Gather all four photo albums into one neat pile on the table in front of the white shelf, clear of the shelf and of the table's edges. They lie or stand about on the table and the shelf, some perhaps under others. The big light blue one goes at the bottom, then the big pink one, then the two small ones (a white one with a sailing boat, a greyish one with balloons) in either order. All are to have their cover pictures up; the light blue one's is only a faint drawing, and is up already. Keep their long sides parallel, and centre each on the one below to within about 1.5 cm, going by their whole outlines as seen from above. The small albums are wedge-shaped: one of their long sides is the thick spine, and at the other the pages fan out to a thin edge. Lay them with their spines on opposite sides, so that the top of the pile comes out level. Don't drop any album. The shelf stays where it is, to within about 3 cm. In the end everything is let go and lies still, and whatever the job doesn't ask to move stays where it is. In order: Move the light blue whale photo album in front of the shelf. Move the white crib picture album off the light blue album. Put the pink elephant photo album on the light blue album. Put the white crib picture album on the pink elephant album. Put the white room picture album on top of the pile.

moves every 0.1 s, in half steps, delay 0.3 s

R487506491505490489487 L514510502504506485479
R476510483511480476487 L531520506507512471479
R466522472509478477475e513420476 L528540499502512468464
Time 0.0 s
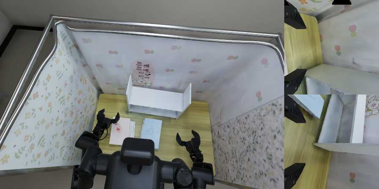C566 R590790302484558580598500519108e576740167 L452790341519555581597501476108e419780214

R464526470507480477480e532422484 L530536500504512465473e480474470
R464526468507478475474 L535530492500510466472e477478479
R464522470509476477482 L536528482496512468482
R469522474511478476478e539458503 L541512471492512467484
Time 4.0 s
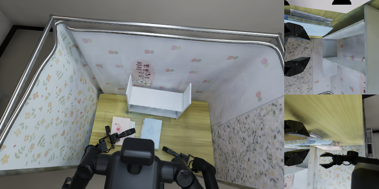C566 R551808270412515545486401505037e609743187 L499787300592500538500400500050e409768202

hold
hold
hold
R479504511
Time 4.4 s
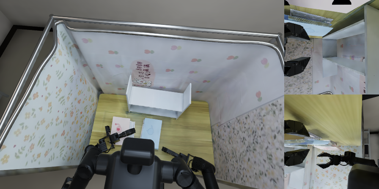C566 R551808270411514543486401503037e609744188 L499787300592500538500400500050e409768202

R458506521
R470500516
R473500513
R470506516
R468502516
R481500510
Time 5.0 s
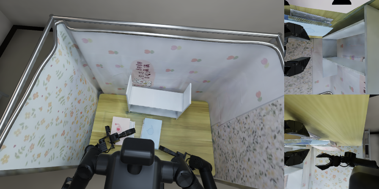C566 R545809273411515543485401503037e608747189 L499787300592500538500400500050e409768202

R485500508
R483502508
R483500508
R485498506
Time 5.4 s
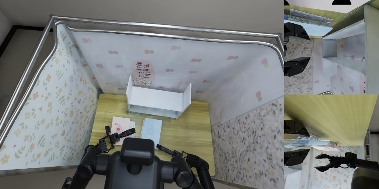C566 R540810275411515543485401502037e607750190 L499787300592500538500400500050e409768202

R487500506
R487500506
R489500505
R491500505
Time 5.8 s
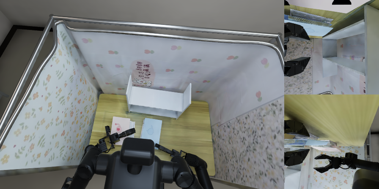C566 R537810276411514543485401502037e606751190 L499787300592500538500400500050e409768202

R494500503500500500463
R496498502500500500463
R498498500500500500474
R500500500500500500484
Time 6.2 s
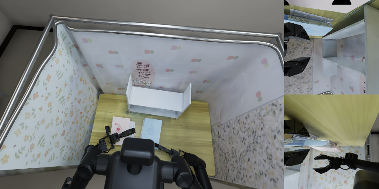C566 R535811277411514543485401502027e605752191 L499787300592500538500400500050e409768202

R500500500500502500484
R500500500500502500484
hold
hold
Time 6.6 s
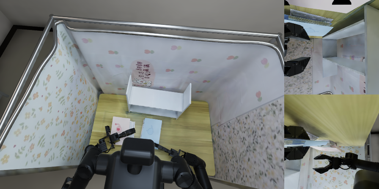C566 R535810277411514543485401502017e605752190 L499787300592500538500400500050e409768202

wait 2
R500484500
R500466500
R494450503500498504490
R488444503501496508490
R483438508501494512490
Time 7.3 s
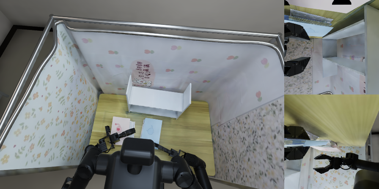C566 R535808277411515544485401503017e605751190 L499787300592500538500400500050e409768202

R479432511502494516490
R477430513504494518490
R475428513504492518490
R485456508503494510490
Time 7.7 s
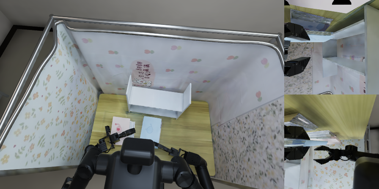C566 R532796279409508541493400502017e607750190 L499787300592500538500400500050e409768202

R494484503
hold
hold
hold
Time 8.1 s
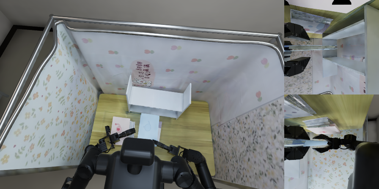C566 R530787280408500539500400501017e609750192 L499787300592500538500400500050e410768202

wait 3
L524500511500500498493
L545502519500500498493
L547500521502500498494
L526498513
L520500512500500500492
L522502512500498500492
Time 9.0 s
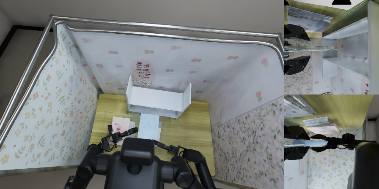C566 R529787280408500538500400500017e609751193 L506787303593500538500400500044e412771204

L524500511500498498494e502508514
L519502508e494506515
L517502504
L513502507
